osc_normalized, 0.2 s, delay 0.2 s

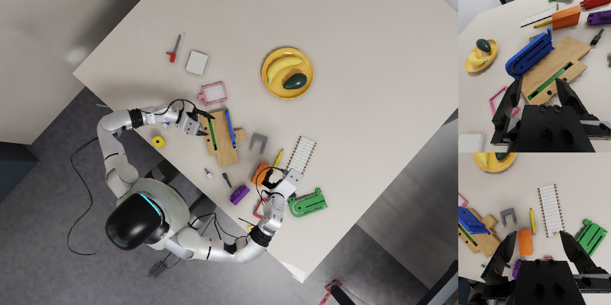R 371 -219 134, 59 21 -78, 20 -97 -10, 82. L 317 91 70, 46 -73 -50, -88 -31 -35, 61. Camera 266 -65 1327, 3 3 -100, 71 -70 0

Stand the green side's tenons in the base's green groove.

[-0.036, -0.176, -0.045, -0.016, -0.003, -0.152, -1.00, 0.000, 0.000, 0.000, 0.000, 0.000, 0.000, -0.46]
